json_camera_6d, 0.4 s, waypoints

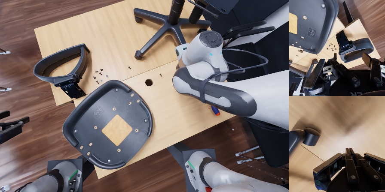R 192 -118 684, -2 17 99, -42 89 -16, 5. L -447 72 404, 10 -29 95, -96 -27 1, 71. Camera 742, 3 -18 -98
{"right": {"position": [0.192, -0.118, 0.684], "rotation": [0.905, 0.422, -0.049, -0.425, 0.891, -0.160], "gripper": 0.005}, "left": {"position": [-0.447, 0.072, 0.404], "rotation": [-0.255, 0.918, 0.303, -0.962, -0.272, 0.015], "gripper": 0.071}}

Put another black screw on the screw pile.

{"right": {"position": [0.015, -0.153, 0.679], "rotation": [0.971, 0.230, 0.058, -0.222, 0.967, -0.123], "gripper": 0.000}, "left": {"position": [-0.447, 0.072, 0.404], "rotation": [-0.255, 0.918, 0.303, -0.962, -0.272, 0.014], "gripper": 0.070}}
